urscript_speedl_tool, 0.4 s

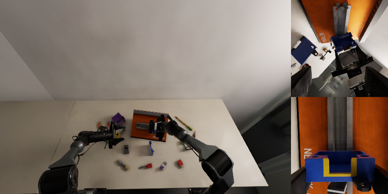R 102 794 435, -21 87 45, 12 -44 89, 76. L -126 739 364, 83 44 36, 10 -74 67, 71. Camera 926, 2 74 67, 100 -2 0

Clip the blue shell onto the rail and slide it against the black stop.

speedl(in_tool([-0.005, -0.013, 0.006, -0.28, -0.01, -0.07]), a=5) # right
rq_move(167) # right
speedl(in_tool([0.000, 0.000, 0.000, 0.00, 0.00, 0.00]), a=5) # left
rq_move(75) # left
